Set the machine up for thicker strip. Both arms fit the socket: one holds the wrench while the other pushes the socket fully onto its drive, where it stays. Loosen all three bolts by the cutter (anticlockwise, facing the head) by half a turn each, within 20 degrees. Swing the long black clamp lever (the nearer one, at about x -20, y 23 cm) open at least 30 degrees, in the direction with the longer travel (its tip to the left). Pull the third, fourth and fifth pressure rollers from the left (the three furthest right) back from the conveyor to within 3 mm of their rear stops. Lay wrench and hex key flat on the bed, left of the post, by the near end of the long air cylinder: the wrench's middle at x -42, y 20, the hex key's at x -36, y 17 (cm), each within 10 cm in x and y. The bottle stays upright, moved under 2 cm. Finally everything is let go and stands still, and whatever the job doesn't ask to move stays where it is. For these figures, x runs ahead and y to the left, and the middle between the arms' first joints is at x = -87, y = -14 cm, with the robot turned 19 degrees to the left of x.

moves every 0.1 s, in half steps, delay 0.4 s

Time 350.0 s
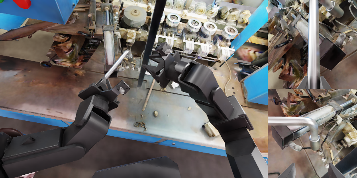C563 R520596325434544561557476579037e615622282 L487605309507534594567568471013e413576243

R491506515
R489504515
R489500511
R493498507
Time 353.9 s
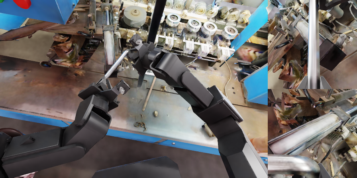C563 R505605340434545561555473579015e603618288 L487605310507534594567568471013e413576243

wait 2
L500502498500500502523
L500502498500500502523
L500502498498502502520
R500492500
R500492500
R502492500
R500492500
R502494500 L498502500500500498507
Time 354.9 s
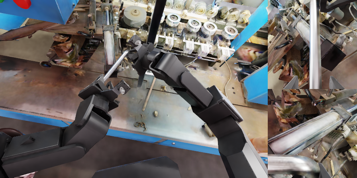C563 R505606340435546561555473579015e603618288 L487604310507534594567568470034e413576243

R500496500 L500500500498500498507
L498504500493502489500
L500500502492504481500
L494496503490504475500
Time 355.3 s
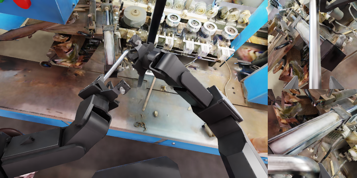C563 R505606340435546561555473579015e603618288 L487604310507534594567568470036e413576242

L496504504487506471500
L493502507485504471500
L491500509485504471500
L491496513485504471500
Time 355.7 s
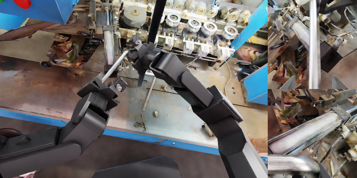C563 R505605340435545561555473579015e603618288 L488604310513538592572560465040e411576240

L485502511483502470500
L485498513482502472500
L487500511482504472500
L487498515482504472500e488532479
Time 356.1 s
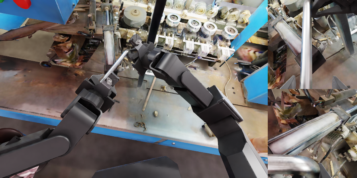C563 R505605340435545561555473579015e603618288 L489605309529545585579539453040e408579235

L485502513480502472500e490534481
L487504515481502470500
L487502513480504472500
L487504511480504472500
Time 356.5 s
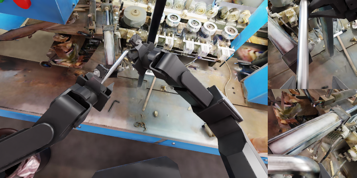C563 R505605340435545561555473579015e603618288 L490604308543549576581516444040e405582230

L489504511480504472500
L491506509478504472500
L491506511480506472500
L493506509482504472500
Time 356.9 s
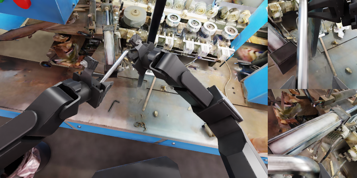C563 R505605340435545561555473579015e603618288 L490604308557549566578491438041e403587227

L493508509482502472500
L495506510484502474500
L495506510486502475500
L497506510488502475500e504536500
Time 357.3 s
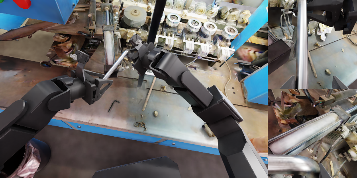C563 R505605340435545561555473579014e603618288 L490604308570545555570468437041e402590226

L497508510488500477500e506538499
L501508510488500475500
L507504507490502475500
L507506509490500477500
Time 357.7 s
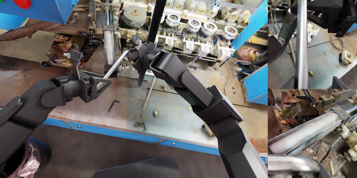C563 R505605340435545561555473579014e603618288 L489604308579537549561450438041e402594225

L505506509490500477500
L505506509495500486500e510534505
L503508510497498494500e510526505
L505504510
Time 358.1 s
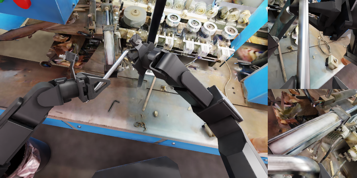C563 R505605340435545561555473579014e603618288 L489604308585527545551437442041e403599224

L505502509
L505502507
L503502506
L504504504
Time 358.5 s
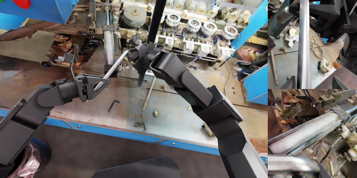C563 R505605340435545561555473579014e603618288 L489605308587522545546431444041e403603223

L500504504
hold
hold
hold
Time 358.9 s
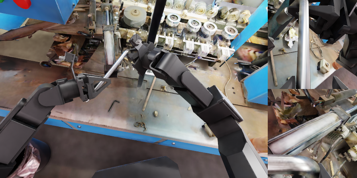C563 R505605340435545561555473579014e603618288 L490605308587521545546431444041e404603224

hold
L496502504498502502493
L491500509494504503493
L491498511494502503500
L493494511496500502487
L495494508496502504487e505510507
L497494506496502502472e505512507
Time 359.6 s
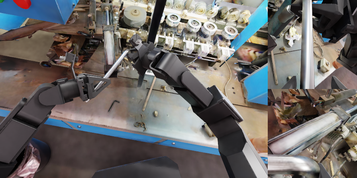C563 R505605340435545561555473579014e603618288 L489606309587523543546430445036e404604224

L499488506502500498480
L498500500500500500486
L498502500500498500486
L498502500500498500486
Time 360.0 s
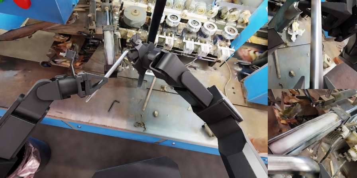C563 R505605340435545561555473579014e603618288 L488606310587527541547429447017e405604225

hold
hold
hold
hold
R500500500500500500520
